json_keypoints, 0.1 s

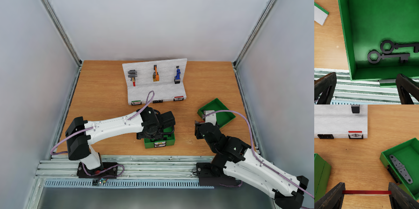R 195 -217 179, 82 11 -56, 13 -99 -2, 55. L 143 36 149, 19 4 -98, 4 -100 -4, 76. Camera -156 5 951, 50 0 -86, 0 -100 1
{"right": {"points": [96.1, -230.4, 245.7, 190.1, -179.6, 179.4, 199.6, -253.7, 178.2]}, "left": {"points": [120.1, 31.0, 267.0, 144.7, -11.9, 147.7, 141.1, 83.9, 151.0]}}

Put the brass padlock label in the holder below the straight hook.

{"right": {"points": [96.2, -230.4, 245.9, 192.7, -199.6, 179.2, 197.1, -234.0, 178.7]}, "left": {"points": [52.7, -1.4, 284.1, 121.3, -41.6, 182.2, 109.5, 53.7, 181.9]}}
